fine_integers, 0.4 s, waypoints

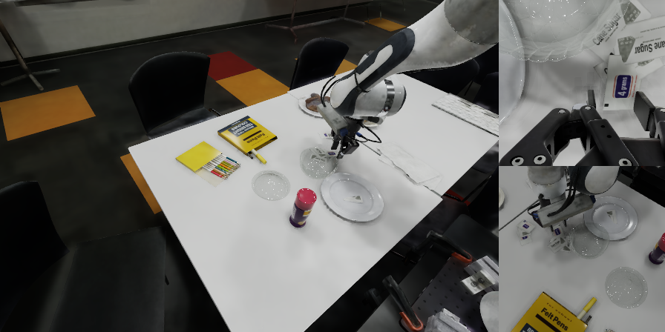R 573 -159 21, 0 1 -100, 91 -41 -1, 44. Camera 249 528 618, 53 -45 -72, -59 -80 7
57341,-15937,2115,-26329,-16967,-33,4412

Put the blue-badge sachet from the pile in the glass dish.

58196,-16430,1128,-26371,-17082,-57,4395
